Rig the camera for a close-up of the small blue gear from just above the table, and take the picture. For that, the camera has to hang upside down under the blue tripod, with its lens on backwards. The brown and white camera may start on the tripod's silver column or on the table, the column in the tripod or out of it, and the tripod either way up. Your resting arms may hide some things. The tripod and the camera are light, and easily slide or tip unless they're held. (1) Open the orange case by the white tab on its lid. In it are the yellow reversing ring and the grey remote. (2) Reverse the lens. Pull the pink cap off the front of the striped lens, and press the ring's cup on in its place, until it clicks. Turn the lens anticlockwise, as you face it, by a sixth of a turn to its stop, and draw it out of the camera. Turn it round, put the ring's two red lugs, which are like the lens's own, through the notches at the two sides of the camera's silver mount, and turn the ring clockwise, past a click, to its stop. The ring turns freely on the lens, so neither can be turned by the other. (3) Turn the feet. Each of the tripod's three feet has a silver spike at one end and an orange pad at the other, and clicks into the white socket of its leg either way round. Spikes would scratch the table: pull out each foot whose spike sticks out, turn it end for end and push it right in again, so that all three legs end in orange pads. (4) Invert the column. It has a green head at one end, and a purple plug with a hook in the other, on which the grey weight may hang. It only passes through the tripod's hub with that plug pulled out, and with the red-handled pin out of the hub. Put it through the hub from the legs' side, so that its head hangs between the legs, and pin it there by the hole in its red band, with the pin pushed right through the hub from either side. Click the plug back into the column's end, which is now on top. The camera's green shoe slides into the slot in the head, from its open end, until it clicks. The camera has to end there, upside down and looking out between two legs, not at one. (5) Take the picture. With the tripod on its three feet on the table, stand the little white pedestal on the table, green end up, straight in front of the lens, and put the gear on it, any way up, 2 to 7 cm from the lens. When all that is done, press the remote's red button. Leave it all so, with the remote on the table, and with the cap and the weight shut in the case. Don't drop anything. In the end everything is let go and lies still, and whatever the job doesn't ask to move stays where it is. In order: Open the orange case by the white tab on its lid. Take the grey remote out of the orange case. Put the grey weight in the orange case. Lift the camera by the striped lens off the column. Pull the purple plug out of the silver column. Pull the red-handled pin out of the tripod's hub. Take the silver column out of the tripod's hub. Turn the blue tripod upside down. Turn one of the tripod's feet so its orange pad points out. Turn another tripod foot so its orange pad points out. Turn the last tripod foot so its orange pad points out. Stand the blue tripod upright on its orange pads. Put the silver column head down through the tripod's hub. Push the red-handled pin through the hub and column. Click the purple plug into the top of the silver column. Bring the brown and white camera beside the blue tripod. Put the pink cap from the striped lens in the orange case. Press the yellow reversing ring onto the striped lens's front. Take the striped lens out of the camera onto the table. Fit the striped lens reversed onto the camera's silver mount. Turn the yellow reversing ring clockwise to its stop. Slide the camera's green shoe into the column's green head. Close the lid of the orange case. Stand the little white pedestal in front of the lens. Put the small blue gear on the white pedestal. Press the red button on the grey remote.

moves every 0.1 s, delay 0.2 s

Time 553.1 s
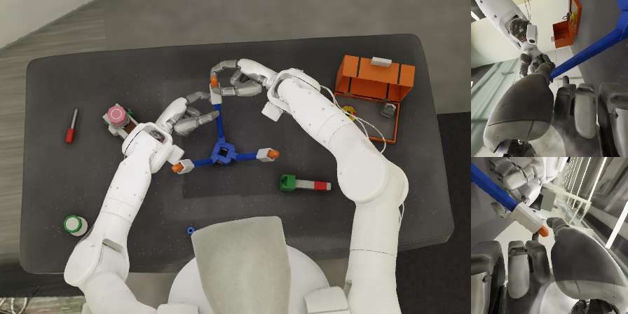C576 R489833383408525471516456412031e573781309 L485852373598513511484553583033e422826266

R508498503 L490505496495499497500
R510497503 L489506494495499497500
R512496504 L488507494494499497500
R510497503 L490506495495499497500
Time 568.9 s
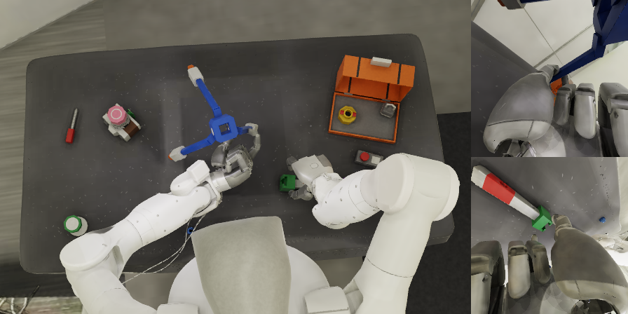C576 R541867328485599496499496400055e582745300 L507845357516464592597486478015e419822268

L504499499491499494490
L504499499492499494490e503509491
L503500499494499495490e503510491
L504500498493499495490
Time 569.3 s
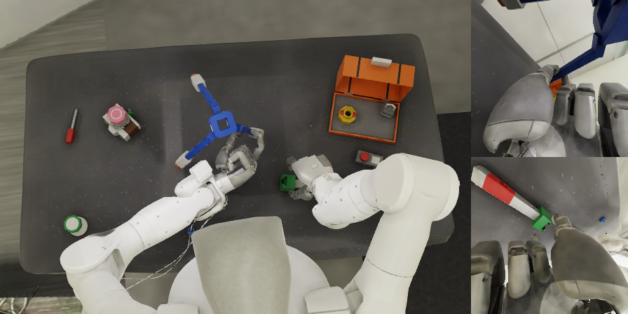C576 R541867328485599496499496400055e582745300 L509845357511474596595475482015e419824266

L504499499492499495490
L504499499492500495490
L504499499493500495490
L504499499493499494490e505509491
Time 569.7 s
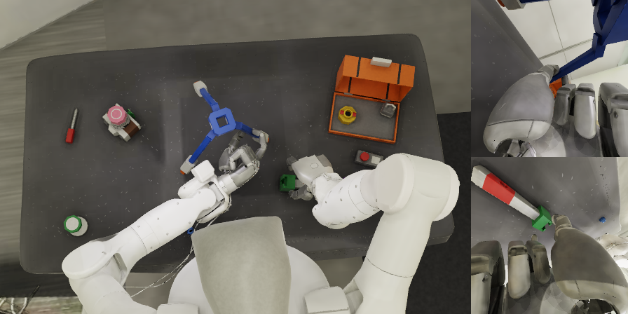C576 R541867328485599496499496400055e582745300 L510845356509484598593467486015e420826264

L504499499492499494490e506511490
L505500498492499495490
L504499499493499495490
L502499499497500497490
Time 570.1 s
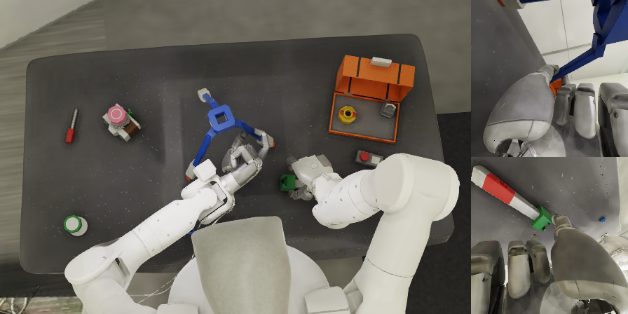C576 R541867328485599496499496400055e582745300 L512845356506495600590458492015e421829261

hold
hold
hold
hold
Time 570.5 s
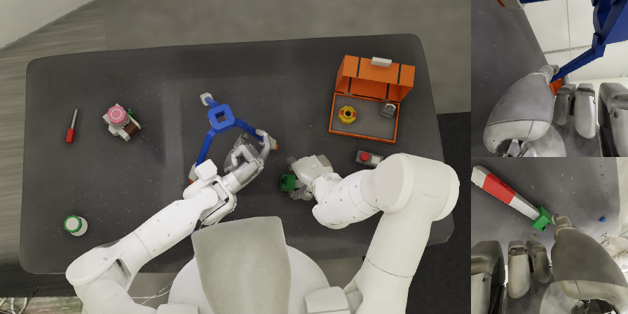C576 R541867328485599496499496400055e582745300 L512845356506498600589456494015e422830261

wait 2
L501502500
L501505500
L500506500
L500506500
L501505500e505506495
L501504500e505506494
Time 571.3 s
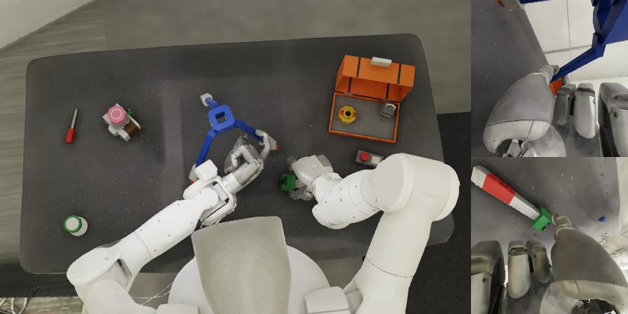C576 R541867328485599496499496400055e582745300 L512847356506498600589456494015e423830261

L500504500
L500504500
L500503500
L501503500
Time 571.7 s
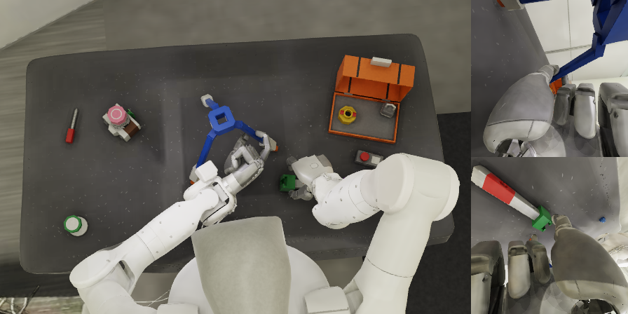C576 R541867328485599496499496400055e582745300 L512849356506498600589456494015e424832259

L501504500
L500504500
L500503500500500501490e504505494
L500503500e505506493
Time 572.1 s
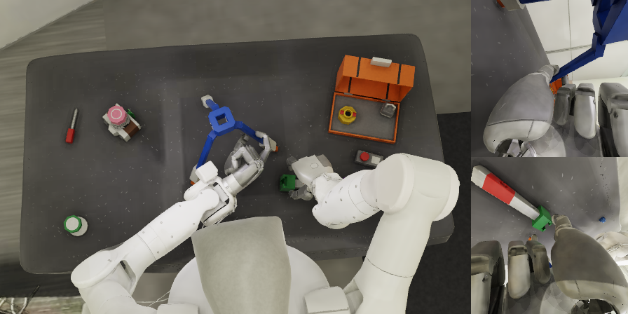C576 R541867328485599496499496400055e582745300 L512850356506498600589456494015e424832259

L501505500
L500504500
L500503500
L500502500
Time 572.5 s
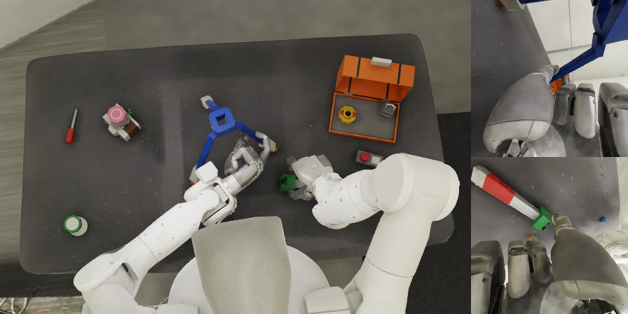C576 R541867328485599496499496400055e582745300 L512852356506498600590456493015e426834258

hold
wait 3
L501501500500500500521
L500501500500500500521
L500500500500500500516
